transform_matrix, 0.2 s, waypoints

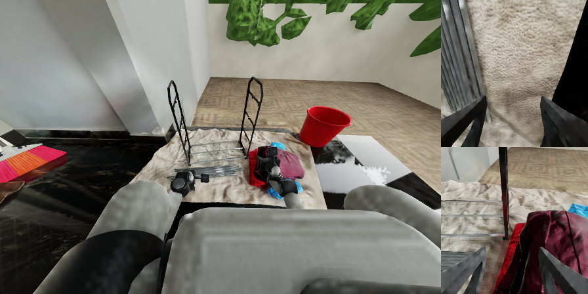R 528 -181 209, 93 13 -33, 14 -99 1, 56. L 407 234 98, 18 3 -98, -98 -10 -18, 58. Base. Camera 62 61 759, 70 1 -71, 2 -100 1
right matrix: 0.327 0.139 0.935 0.528 0.053 -0.990 0.129 -0.181 0.944 0.008 -0.331 0.209; gripper: 0.056
left matrix: 0.099 -0.978 0.181 0.407 -0.995 -0.095 0.030 0.234 -0.012 -0.183 -0.983 0.098; gripper: 0.058
base: 0.000 0.000 0.000

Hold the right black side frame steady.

right matrix: 0.327 0.139 0.935 0.528 0.054 -0.990 0.128 -0.181 0.944 0.008 -0.331 0.209
left matrix: 0.100 -0.978 0.182 0.407 -0.995 -0.096 0.030 0.234 -0.012 -0.184 -0.983 0.098; gripper: 0.057
base: 0.010 -0.001 0.004
